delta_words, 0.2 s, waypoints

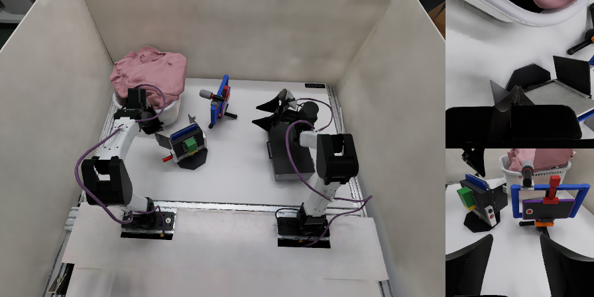R 159 780 596, -96 -6 28, 28 2 96, 70. L -241 836 560, 10 82 56, 86 -35 36, 0. Camera 988, 2 87 48, 100 -2 0

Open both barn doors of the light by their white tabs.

R right 0 tipaway 0 open 1 L right 21 away 13 ccw 2
